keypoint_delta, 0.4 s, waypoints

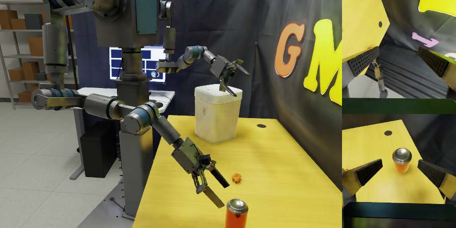R 169 492 597, 66 71 -25, -37 2 -93, 88. L 291 221 936, 34 30 -89, 40 -90 -15, 93. Base. Camera 620, 0 34 94, 100 0 0

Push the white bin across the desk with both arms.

R478478508501500503498500495 L500500500502496499498504500 B500500500
